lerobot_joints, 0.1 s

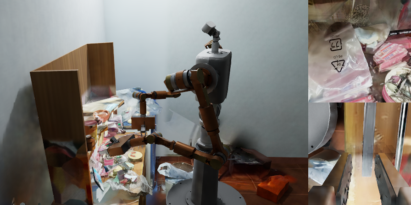R joints 152 -106 -131 -54 43 96 -51, 380 57 28, -5 10 -99, 93 36 -1, 16. L joints 107 108 -90 -117 19 30 -15, 419 469 150, 93 2 -37, 1 -100 -1, 84. Camera -334 1658 920, 35 -87 -34, -93 -37 0
{"right_j1.pos": 151.8, "right_j2.pos": -105.7, "right_j3.pos": -131.2, "right_j4.pos": -54.4, "right_j5.pos": 42.9, "right_j6.pos": 95.6, "right_j7.pos": -50.6, "right_grip.pos": 19, "left_j1.pos": 106.6, "left_j2.pos": 107.5, "left_j3.pos": -89.9, "left_j4.pos": -116.7, "left_j5.pos": 19.1, "left_j6.pos": 30.4, "left_j7.pos": -15.5, "left_grip.pos": 100}

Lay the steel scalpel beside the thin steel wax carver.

{"right_j1.pos": 147.0, "right_j2.pos": -99.4, "right_j3.pos": -127.5, "right_j4.pos": -66.7, "right_j5.pos": 45.2, "right_j6.pos": 98.2, "right_j7.pos": -47.2, "right_grip.pos": 38, "left_j1.pos": 106.6, "left_j2.pos": 107.5, "left_j3.pos": -89.9, "left_j4.pos": -116.7, "left_j5.pos": 19.1, "left_j6.pos": 30.4, "left_j7.pos": -15.5, "left_grip.pos": 100}
